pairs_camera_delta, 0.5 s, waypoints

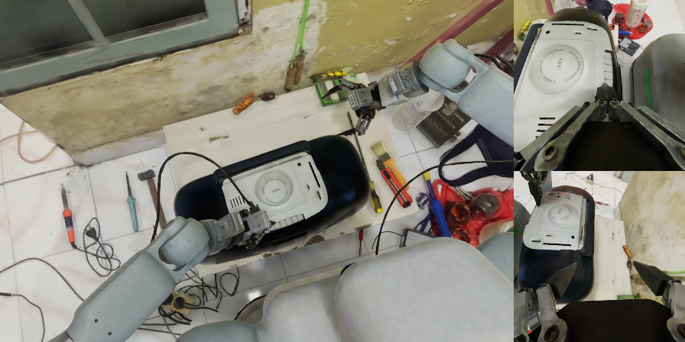R 185 -139 982, -69 26 68, -33 -94 2, 101. L 42 137 988, 64 -2 77, 36 90 -27, 0. Camera 1192, 0 -25 -97

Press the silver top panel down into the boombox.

R: position x=+0 y=+0 z=+0 rotation rx=-0.1 ry=+0.0 rz=-0.1 grip=+1 | L: position x=+0 y=-3 z=+1 rotation rx=+0.1 ry=-0.1 rz=+0.0
